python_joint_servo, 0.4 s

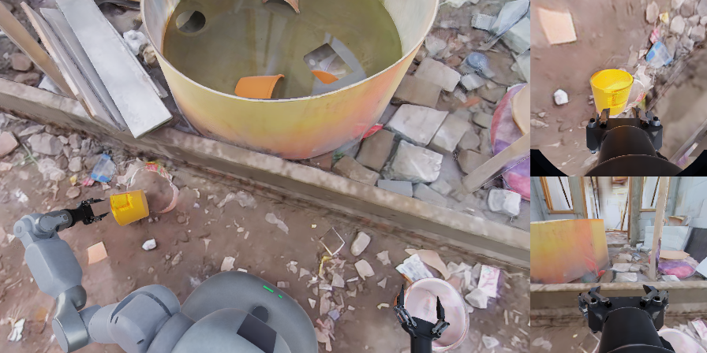R joints -102 57 72 134 45 -31 -18, 419 -338 515, 93 25 -29, 26 -97 0, 97. L joints 96 -57 -106 -68 -157 25 -75, 86 766 236, 51 6 -86, 53 76 37, 51. Camera 188 41 1411, 30 19 -94, 55 -84 0
right.servo_j([-1.785, 0.991, 1.253, 2.343, 0.783, -0.537, -0.322])
right.gripper.move(0.097)
left.servo_j([1.678, -1.001, -1.848, -1.182, -2.732, 0.433, -1.304])
left.gripper.move(0.051)

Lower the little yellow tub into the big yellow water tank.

left.servo_j([1.671, -1.002, -1.844, -1.027, -2.745, 0.487, -1.294])
left.gripper.move(0.050)
